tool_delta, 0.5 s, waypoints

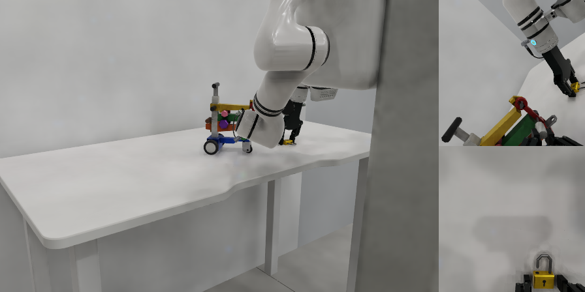R 220 302 1235, -13 97 20, -84 0 -55, 43. L 86 218 1087, 4 17 98, 66 73 -15, 13. Camera 318, 0 26 97, 100 0 0

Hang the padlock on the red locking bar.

R500500502500499500457 L500500500500500500487
